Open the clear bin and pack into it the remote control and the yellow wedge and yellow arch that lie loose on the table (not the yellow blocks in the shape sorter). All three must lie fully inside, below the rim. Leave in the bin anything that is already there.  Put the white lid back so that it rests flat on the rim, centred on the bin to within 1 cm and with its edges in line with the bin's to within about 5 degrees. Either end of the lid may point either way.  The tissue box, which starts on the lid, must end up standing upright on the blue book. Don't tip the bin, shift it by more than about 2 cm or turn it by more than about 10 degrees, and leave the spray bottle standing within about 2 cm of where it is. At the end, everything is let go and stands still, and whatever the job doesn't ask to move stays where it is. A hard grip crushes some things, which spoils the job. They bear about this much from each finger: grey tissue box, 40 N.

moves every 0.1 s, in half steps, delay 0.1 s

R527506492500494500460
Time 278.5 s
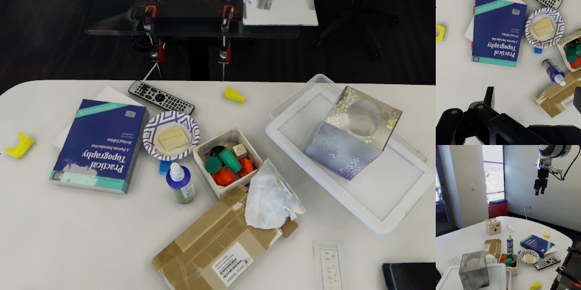C564 R440559336501600494600499499088e480461448

R555512487500488500460
R579518482500484500460
R591524479500482500469
R592526478500482500479
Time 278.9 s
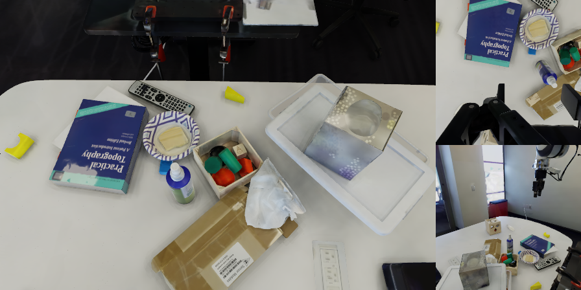C564 R448561334501600496600499505061e481461448

R590526477500484500488
R588528478498484499500
R586528477498484499500
R586530477498484499500
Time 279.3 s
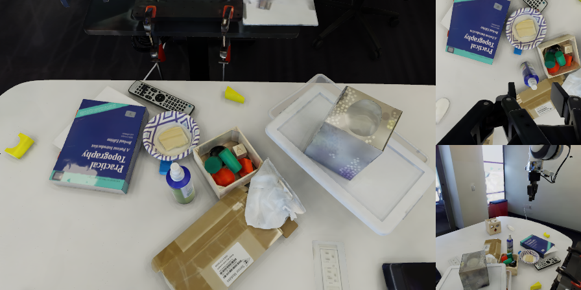C564 R462564331501600497599499516045e482461446

R586530477498484499500
R587530475498484499500
R587530475498484499500
R587532475498484499500
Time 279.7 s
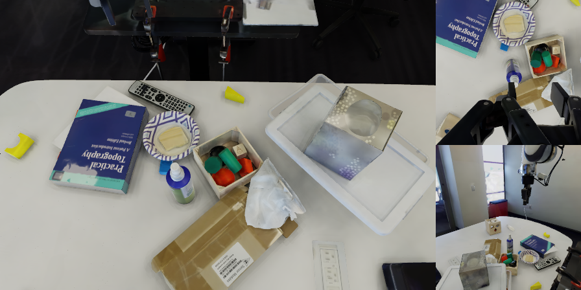C564 R475568328501600498597500526045e484461442

R587532475498484499500
R585532474498484499500
R586532472498484499500
R585532469498484499500
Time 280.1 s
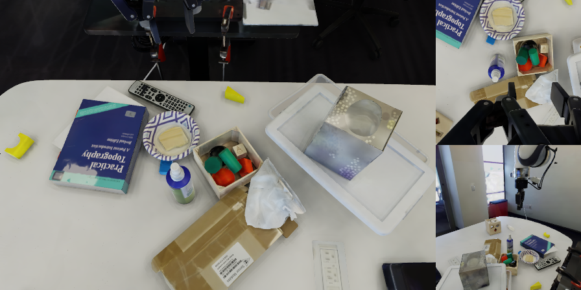C564 R488573326501600498593500536045e486462438

R586532468498484499500
R586534465499484497500
R586534465499484497500
R586536465499484497500
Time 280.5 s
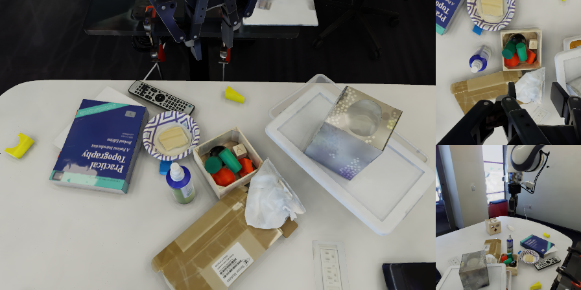C564 R501579324501600499590500544045e488463433

R585536462498484499500
R587538463498482499500
R587538463500482500500
R584540464500482500500
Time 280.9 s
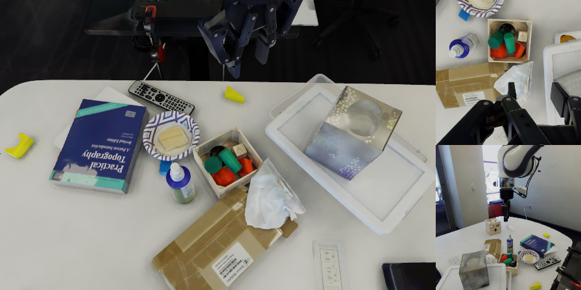C564 R514584321501600499585500552045e491465426

R582540463500482500500
R580542462498482499500
R579542461498480499500
R579544461497478501500
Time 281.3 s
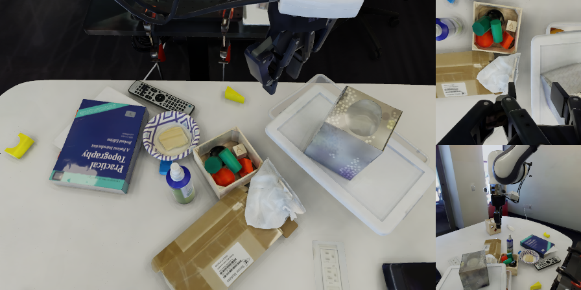C564 R527591318501600500580499560045e495468418

R579544461499478502500
R579546459499478502500
R579546459499478502500
R579548459497476501500
